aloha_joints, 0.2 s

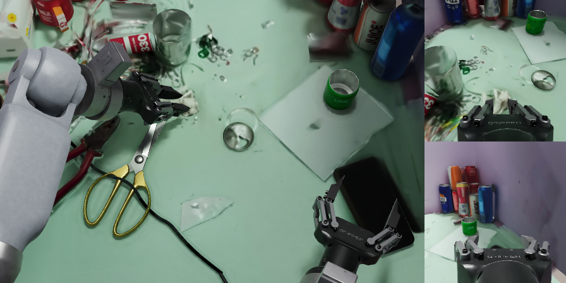R joints -84 65 -8 117 25 -3 76, 400 -270 124, 79 -53 -31, -56 -83 0, 80. L joints 28 -80 -4 -50 17 23 60, 639 -18 17, 25 -64 -73, -93 -36 0, 27. Camera 84 1 1017, 43 -5 -90, -12 -99 0
[0.485, -1.399, -0.071, -0.875, 0.290, 0.396, 1.056, 0.26, -1.465, 1.136, -0.147, 2.045, 0.434, -0.054, 1.334, 0.78]

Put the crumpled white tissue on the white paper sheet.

[0.481, -1.394, -0.066, -0.892, 0.294, 0.418, 1.067, 0.12, -1.465, 1.136, -0.147, 2.045, 0.434, -0.054, 1.334, 0.78]
